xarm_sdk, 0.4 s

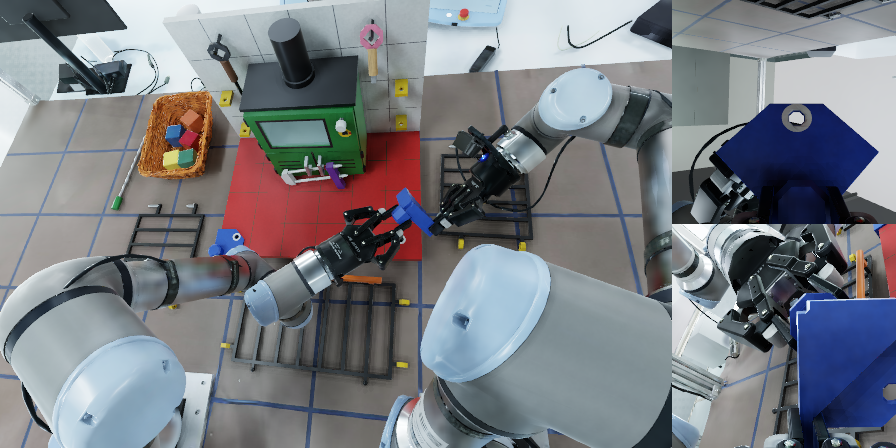R 425 -264 235, -57 70 -43, 71 16 -68, 8. L 438 -195 250, 59 -80 -6, 80 59 -6, 35. Camera 160 -198 895, 37 18 -91, 7 -98 -16
right.set_servo_cartesian([424.7, -263.7, 235.0, -122.1, -36.2, 59.3])
right.set_gripper_position(82)
left.set_servo_cartesian([437.8, -195.3, 249.7, -138.5, 85.2, 167.9])
left.set_gripper_position(338)

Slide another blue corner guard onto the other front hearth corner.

right.set_servo_cartesian([446.6, -290.5, 251.8, -121.7, -36.1, 59.1])
right.set_gripper_position(344)
left.set_servo_cartesian([438.0, -195.6, 248.9, -138.3, 85.0, 168.1])
left.set_gripper_position(0)
